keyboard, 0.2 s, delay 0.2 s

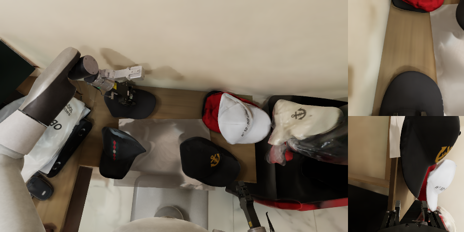R 252 774 -32, -15 35 92, -5 -93 35, 39. L -170 749 320, 43 90 1, 2 1 -100, 44. Camera 818, 1 95 30, 100 -1 0

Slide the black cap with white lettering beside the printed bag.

L> a28 f1 w2 e1
